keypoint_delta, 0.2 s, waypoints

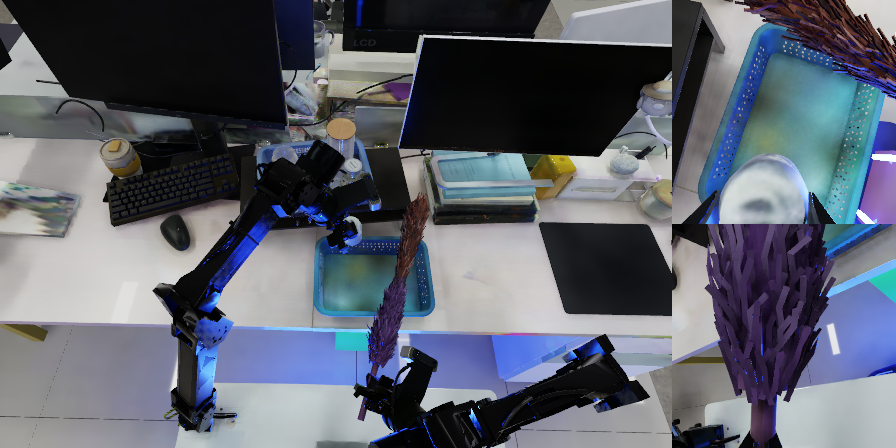R 77 764 134, -41 66 63, 75 64 -18, 3. L 39 700 421, 51 85 14, 28 -1 -96, 45. Camera 953, 2 85 52, 100 -2 0

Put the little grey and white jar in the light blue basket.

R516522523502508492495502493 L479499518482499568500498479
